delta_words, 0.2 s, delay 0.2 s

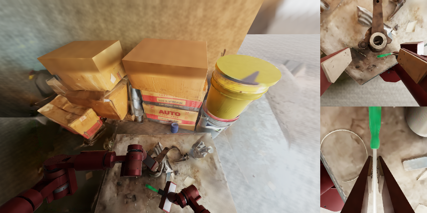R 13 958 43, -30 94 13, 39 0 92, 5. L -74 707 186, 9 99 10, 80 -1 -61, 74. Base. Camera 1014, 0 75 66, 100 0 0

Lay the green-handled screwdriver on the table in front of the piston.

R right 7 down 20 away 1 cw 1 close 5 L right 0 B500500500
